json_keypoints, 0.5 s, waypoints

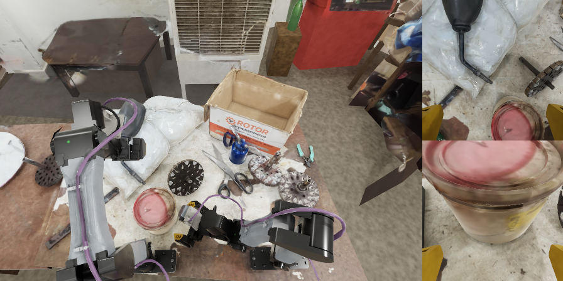R 123 108 71, 32 83 -46, 93 -36 0, 92. L 275 272 323, 49 -1 -87, -1 -100 1, 93. Camera -83 20 899, 56 -2 -83, -2 -100 1
{"right": {"points": [84.5, 8.3, 126.2, 70.1, 127.9, 70.9, 175.0, 87.7, 70.8]}, "left": {"points": [216.7, 273.6, 427.7, 274.7, 215.3, 323.6, 275.6, 328.3, 322.2]}}

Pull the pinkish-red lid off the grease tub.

{"right": {"points": [85.2, 10.8, 128.8, 70.0, 130.9, 74.9, 175.7, 91.0, 74.2]}, "left": {"points": [216.7, 273.6, 427.8, 274.6, 215.3, 323.7, 275.6, 328.3, 322.3]}}
